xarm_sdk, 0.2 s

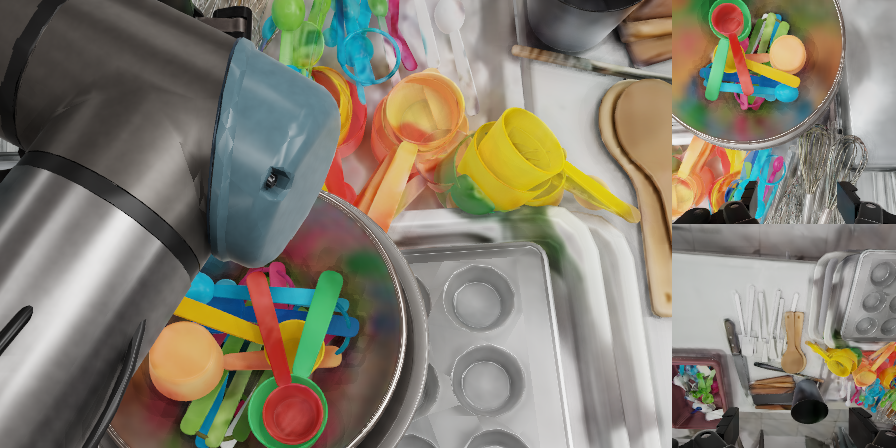R 374 -360 423, 49 0 -87, -2 100 -1, 88. L 580 91 255, -3 1 -100, 7 100 1, 67. Camera 278 -19 864, 32 -1 -95, -6 -100 -1
right.set_servo_cartesian([374.5, -359.5, 423.2, -179.6, 29.4, -178.6])
right.set_gripper_position(850)
left.set_servo_cartesian([580.0, 90.7, 255.4, 179.4, -1.8, 176.1])
left.set_gripper_position(651)

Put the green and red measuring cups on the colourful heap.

left.set_servo_cartesian([471.7, 52.2, 263.0, 179.1, -4.3, 196.5])
left.set_gripper_position(704)
